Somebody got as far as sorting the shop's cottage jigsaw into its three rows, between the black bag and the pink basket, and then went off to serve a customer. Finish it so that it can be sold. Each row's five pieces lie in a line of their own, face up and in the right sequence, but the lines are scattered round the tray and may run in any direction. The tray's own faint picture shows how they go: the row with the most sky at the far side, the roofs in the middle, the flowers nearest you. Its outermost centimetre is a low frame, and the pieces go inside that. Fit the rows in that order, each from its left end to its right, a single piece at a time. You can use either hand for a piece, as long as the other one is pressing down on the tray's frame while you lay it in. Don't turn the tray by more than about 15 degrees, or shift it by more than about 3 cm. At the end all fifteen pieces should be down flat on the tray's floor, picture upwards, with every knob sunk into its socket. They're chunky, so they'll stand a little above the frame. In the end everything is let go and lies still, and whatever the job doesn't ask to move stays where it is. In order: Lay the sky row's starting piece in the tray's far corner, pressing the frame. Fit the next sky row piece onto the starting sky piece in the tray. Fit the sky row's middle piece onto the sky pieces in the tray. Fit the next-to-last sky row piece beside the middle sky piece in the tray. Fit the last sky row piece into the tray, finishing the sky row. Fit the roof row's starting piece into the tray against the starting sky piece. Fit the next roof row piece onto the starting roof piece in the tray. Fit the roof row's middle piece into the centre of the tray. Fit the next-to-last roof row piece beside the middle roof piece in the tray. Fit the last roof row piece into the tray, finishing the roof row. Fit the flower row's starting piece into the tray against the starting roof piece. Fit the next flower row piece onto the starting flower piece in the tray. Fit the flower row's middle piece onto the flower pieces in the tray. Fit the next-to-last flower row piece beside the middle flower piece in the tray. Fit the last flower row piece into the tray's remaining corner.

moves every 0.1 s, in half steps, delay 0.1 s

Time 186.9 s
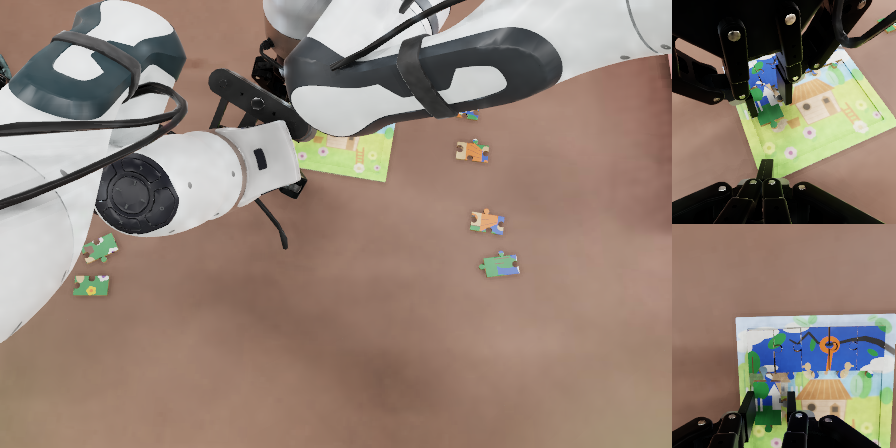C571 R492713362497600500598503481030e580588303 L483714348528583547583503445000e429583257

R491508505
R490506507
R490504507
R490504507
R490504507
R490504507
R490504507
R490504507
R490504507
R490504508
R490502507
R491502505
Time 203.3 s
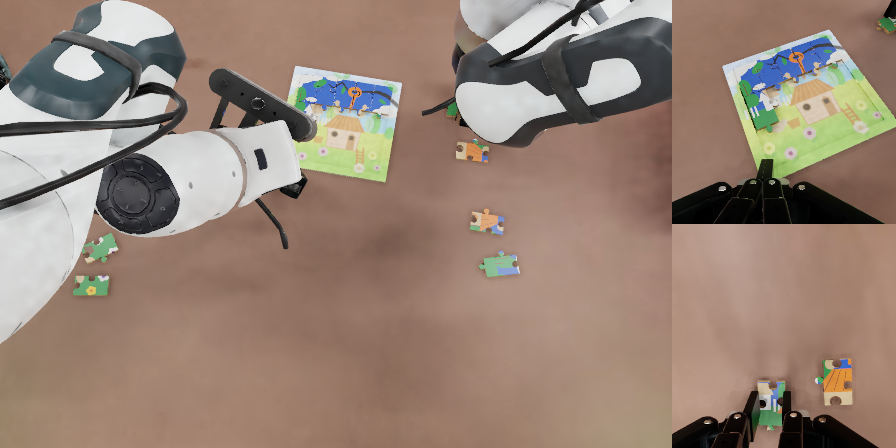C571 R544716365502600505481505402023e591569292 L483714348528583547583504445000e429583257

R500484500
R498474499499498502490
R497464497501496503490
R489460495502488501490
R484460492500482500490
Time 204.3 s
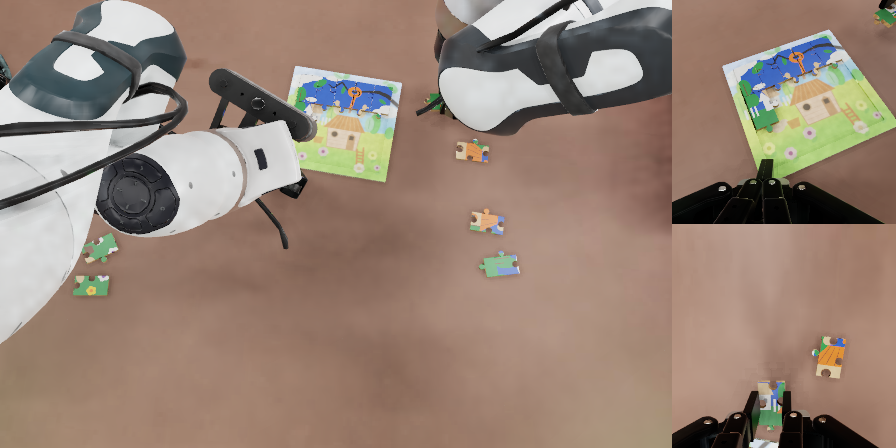C571 R536708364499600504504504400023e592567290 L483714348528583547583504445000e429583257

R437492502503430497490
R432500504503424497490
R427504506503422497490
R423508509503420497490
R422510511503418497490
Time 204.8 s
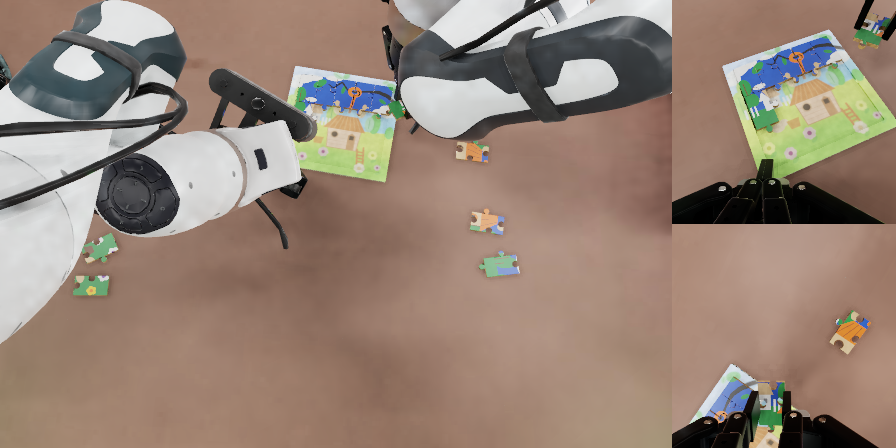C571 R522705361497600504549505413023e590569291 L483714348528583547583504445000e429583257

R422514511503420497490
R424514511503422497490
R428518513503428497490
R432518513503432497490
R441522513503442497490
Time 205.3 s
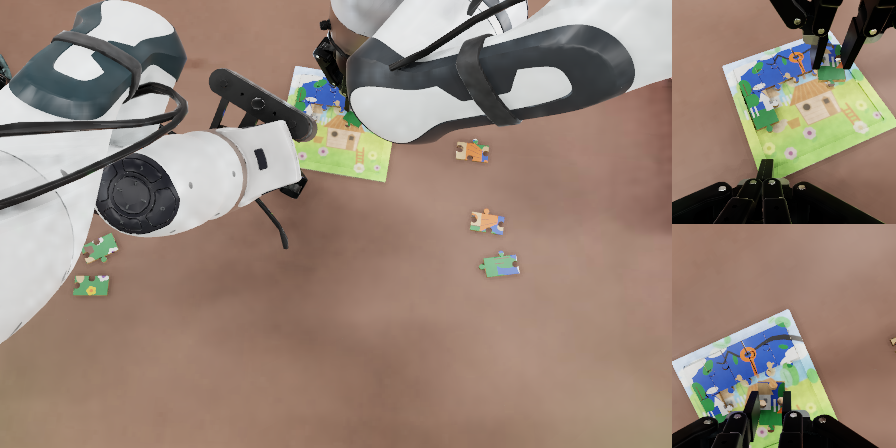C571 R508706360496600503586504449023e586575295 L483714348528583547583504445000e429583257

R449524514503448499490
R460526515503458499490
R466526515503466499490
R478526514503476499490
R484524515503484499490
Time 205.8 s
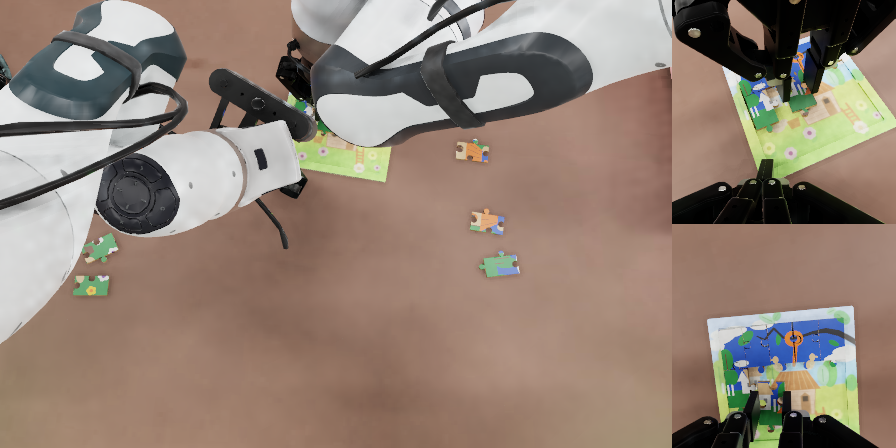C571 R499710360496600501597504476023e582581298 L483714348528583547583504445000e429583257

R491516514503490499490
R497510512503494499490
R498504510
R499502511
R499502511
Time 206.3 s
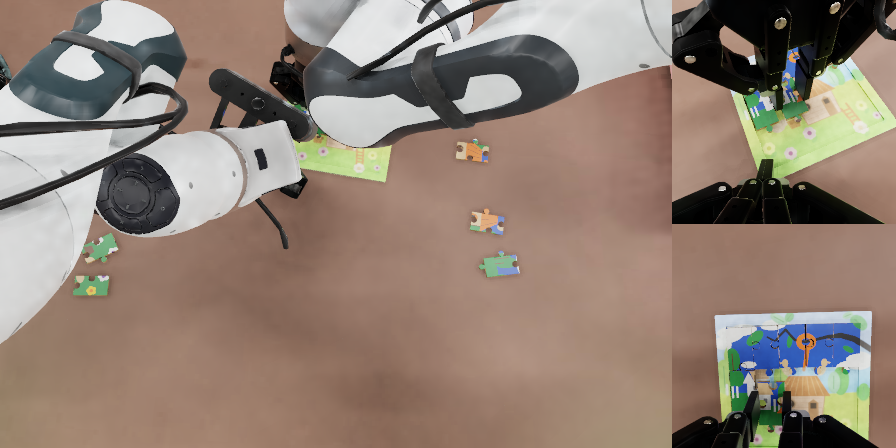C571 R497712360496600501598504481023e581583300 L483714348528583547583504445000e429583257

R500504509
R500504509
R500504509
R500504509
R500504509
R500504509
R501504507
R500504504
R501504503
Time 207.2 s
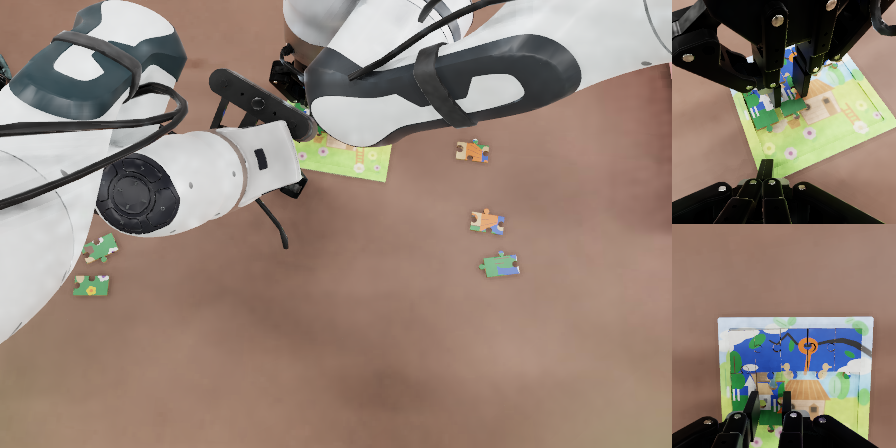C571 R497712361497600502599504483023e582584301 L483714348528583548583504445000e429583257

hold
hold
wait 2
R497502501
R497504503
R497506503
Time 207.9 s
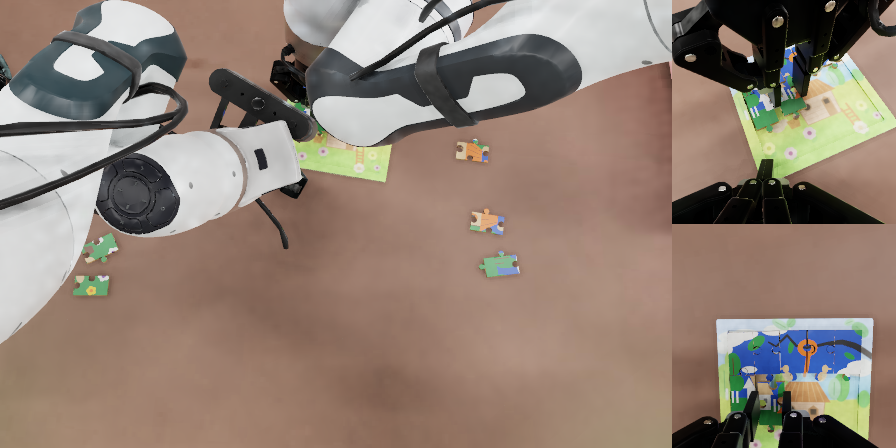C571 R497712361497600502598504483023e582584301 L483714348528583548583504445000e429583257

R497506503
R497506503
R497506501
R497504501
R497504501
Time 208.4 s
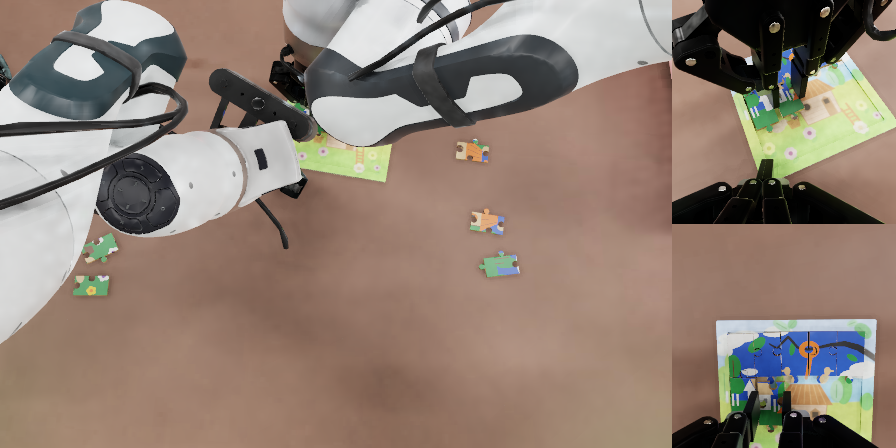C571 R497713362497600502598504483023e582585301 L483714348528583548583504445000e429583257

hold
hold
hold
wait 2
R496502500
R496502500
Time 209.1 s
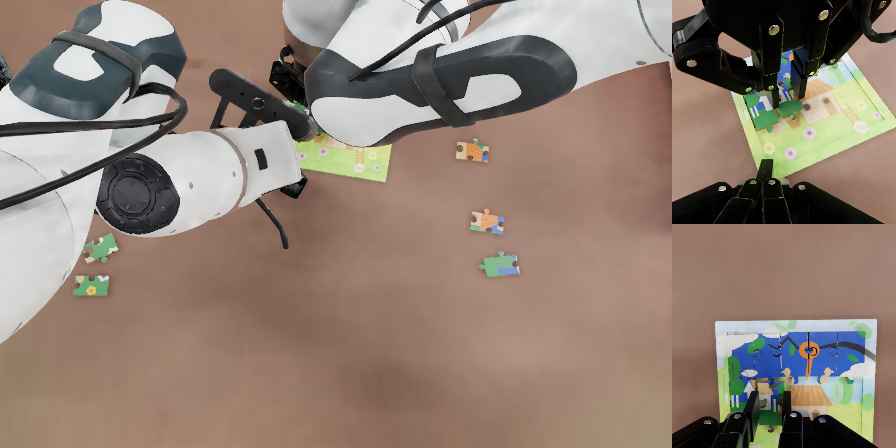C571 R497714362497600502598504482023e581585302 L483714348528583548583504445000e429583257

R496504500
R495504502
R495504502
R495502502
R497502503
R497502501
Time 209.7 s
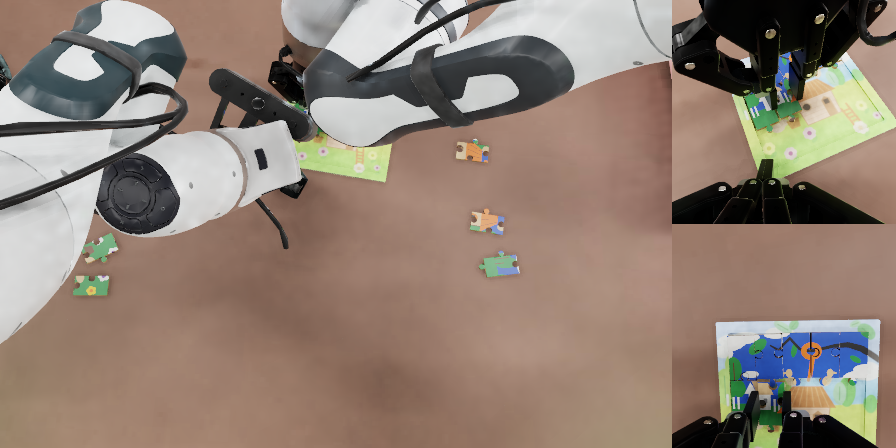C571 R497714362497600502598504482023e581586302 L483714348528583548583504445000e429583257

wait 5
R498500499502498501490
R500500500502496501490
hold
R499500502
hold
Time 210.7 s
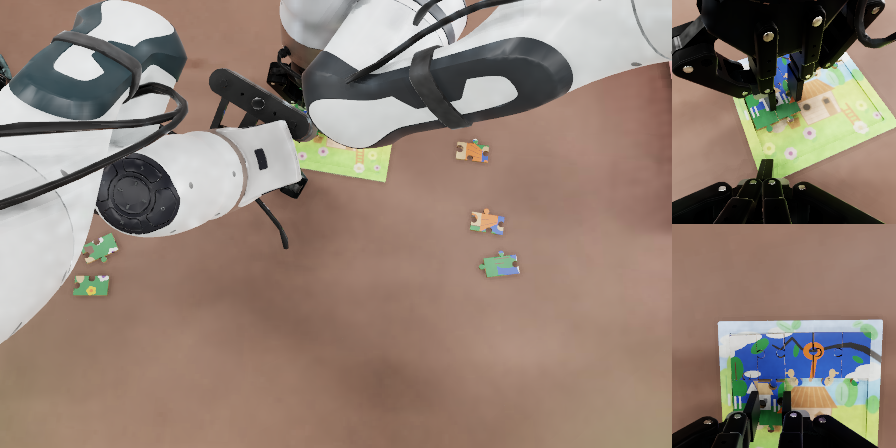C571 R496714362497600502598504483023e581586302 L483714348528583548583504445000e429583257

hold
hold
R499502502
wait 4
R503496499
R501492498
R501488498
R503484499
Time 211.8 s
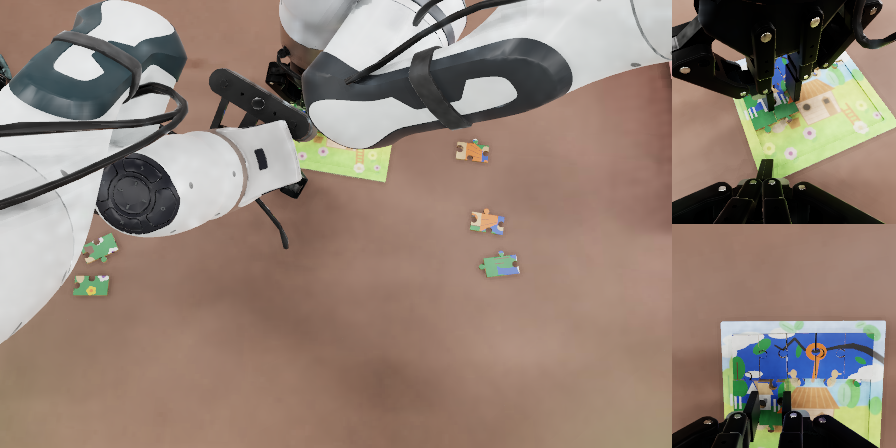C571 R496714362496600503598504483023e581586302 L483714348528583548583504445000e429583258

R503480499
R503476499
R503476499
R503476497
R504478495
R507482494496500500490
R508484493493500501490
R510486493491500505490
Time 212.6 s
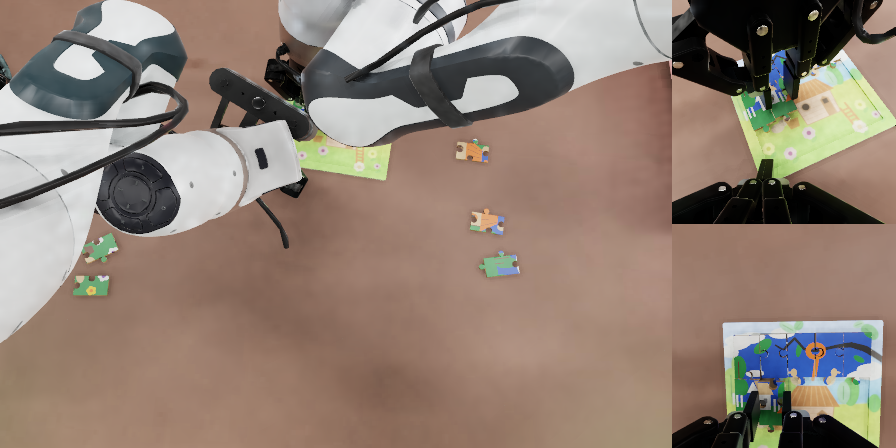C571 R495713363496600503599505484023e581586302 L483714348528583548583504445000e429583258

R510488492489502506490
R510488492488502508490
R509488489489502506490
R507490485491502505490
R506492483492502503490
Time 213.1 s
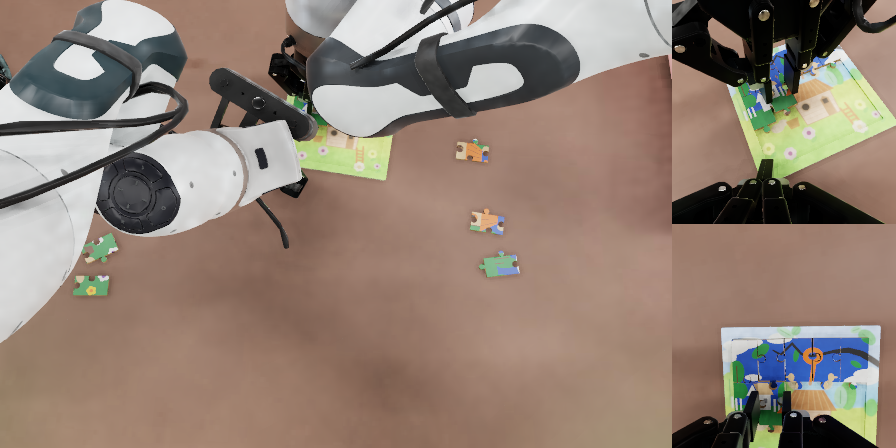C571 R496713364494600501598506483023e582586303 L483714348528583548583504445000e429583258

R504492482492502503490
R504492482492502503490
R504492482492502503490
R506492483492502503490
R506492483492502503490
R507492485493500501490
R509494486
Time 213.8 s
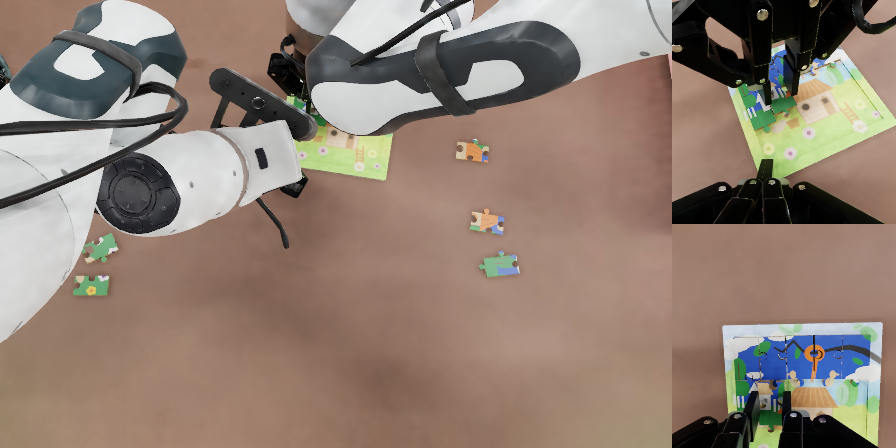C571 R496713363493600500598507483023e583586303 L483714348528583548583504445000e429583258

R509494486
R509494486
R510494487
R510494487
R511494490
R509494489
R509494489
